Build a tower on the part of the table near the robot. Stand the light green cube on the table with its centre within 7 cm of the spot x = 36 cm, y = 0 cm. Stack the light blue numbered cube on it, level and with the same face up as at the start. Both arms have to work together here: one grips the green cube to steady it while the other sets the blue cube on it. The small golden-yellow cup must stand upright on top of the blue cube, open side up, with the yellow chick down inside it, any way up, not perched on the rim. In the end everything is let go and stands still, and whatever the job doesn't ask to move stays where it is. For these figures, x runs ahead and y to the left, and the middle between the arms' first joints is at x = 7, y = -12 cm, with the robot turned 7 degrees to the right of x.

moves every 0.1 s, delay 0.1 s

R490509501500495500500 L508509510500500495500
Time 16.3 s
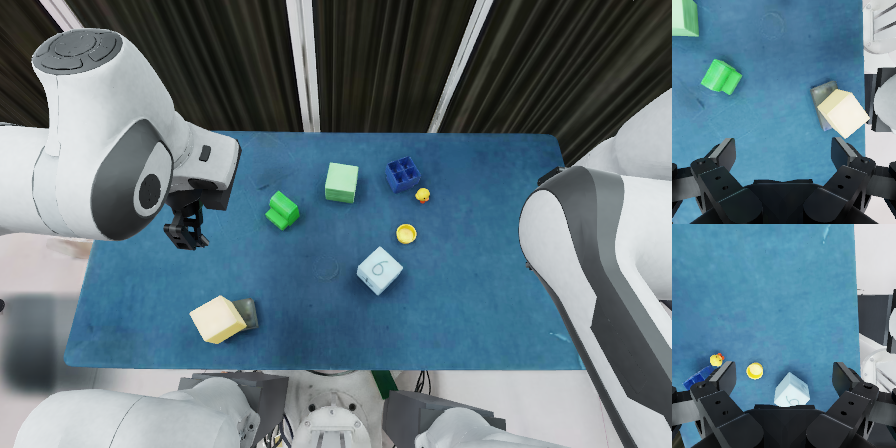C569 R577640297501600503484503401085e559559177 L451645308502600496487496401085e435559193

R480519502500490500500 L515517520499500491500
R479520502500490500500 L516518521499500490500
R473527502500488500500 L520525526497501488500
R470530502500486500500 L523527530497502486500
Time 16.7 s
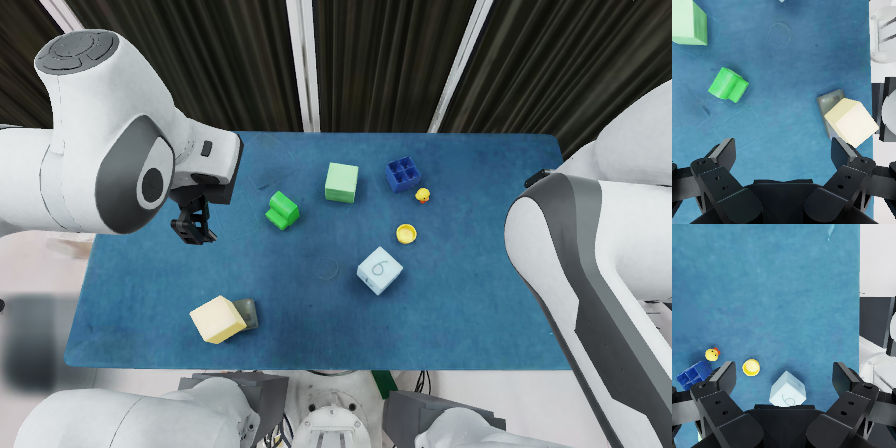C569 R573643297501600503491503400085e560559178 L453648311508600497488498401085e434557197

R467533503500484501500 L526530535497502485500
R472528502500487501500 L521525530498501488500
R471528502500486502500 L521526532498501488500
R470529502500485502500 L523526533498501486500
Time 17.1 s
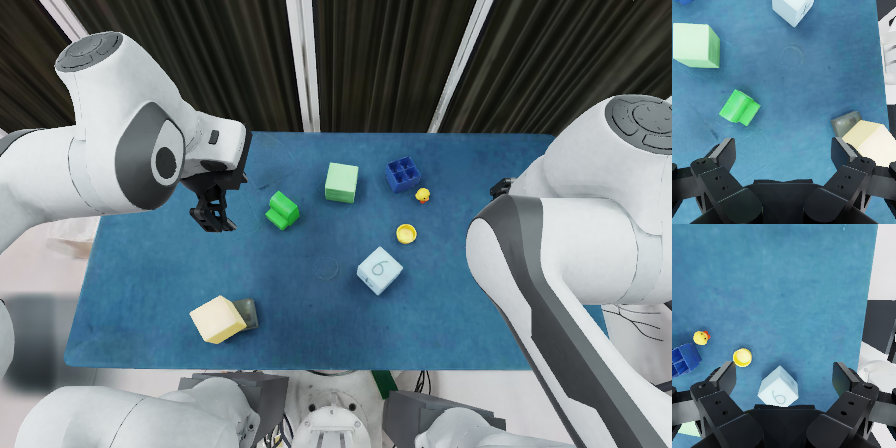C569 R565650298502600502504502400085e562558180 L459655319521598495487497401085e434553210

R466532503500484502500 L525528537498502485500
R472527502499487501500 L519524531498502488500
R471529501499486501500 L520526533498502488500
R470530502499485501500 L522527535498501487500
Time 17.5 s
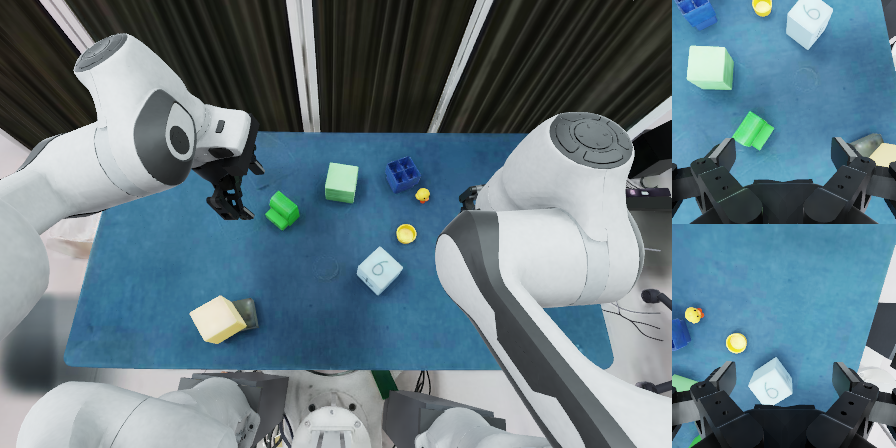C569 R557658299502600502519501402085e564556185 L466662327535593492486497401085e435551225

R466533502500484502500 L525530538499501486500
R472528501500487502500 L519526532499501489500
R471529501499487501500 L519528533499501489500
R470529501499486501500 L520529535499501488500
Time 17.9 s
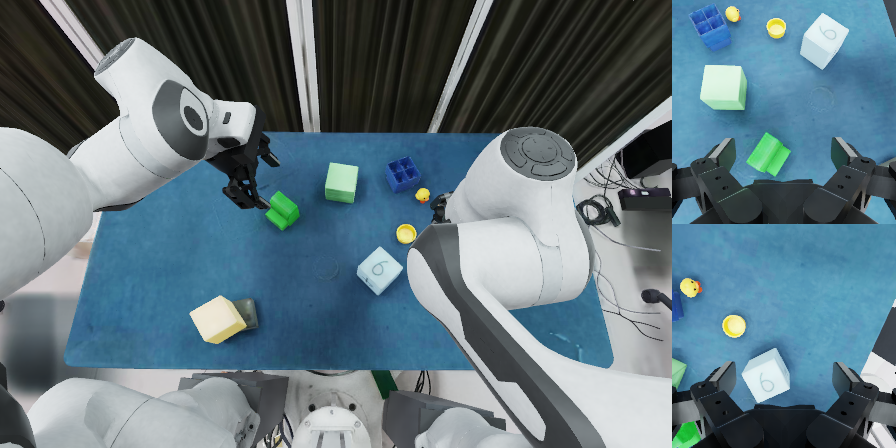C569 R549666300501600502532501405085e565553192 L472669335547588491486497401085e438551239

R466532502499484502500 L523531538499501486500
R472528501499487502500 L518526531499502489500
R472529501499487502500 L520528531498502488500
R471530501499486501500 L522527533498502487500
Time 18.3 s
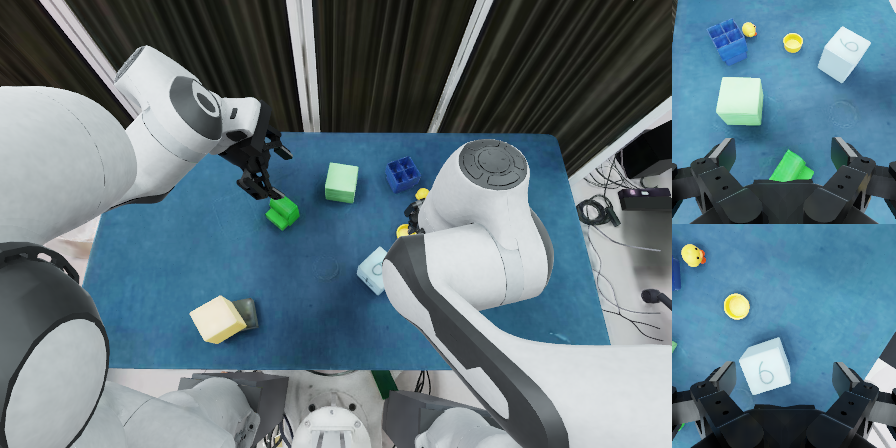C569 R542672300501600501544501410085e564552198 L477675343556582491486499401085e442554251

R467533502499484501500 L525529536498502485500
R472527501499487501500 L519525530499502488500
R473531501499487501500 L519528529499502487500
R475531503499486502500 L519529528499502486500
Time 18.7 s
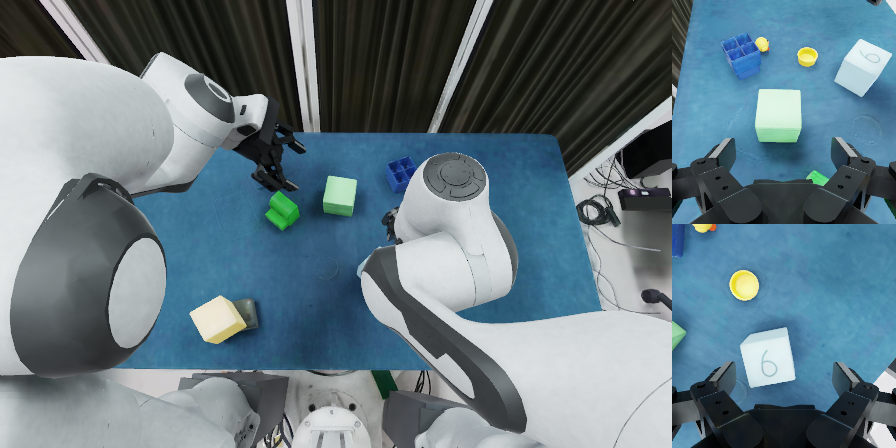C569 R535680301501600501555500417085e563551207 L484682350566575489486499401085e446559264

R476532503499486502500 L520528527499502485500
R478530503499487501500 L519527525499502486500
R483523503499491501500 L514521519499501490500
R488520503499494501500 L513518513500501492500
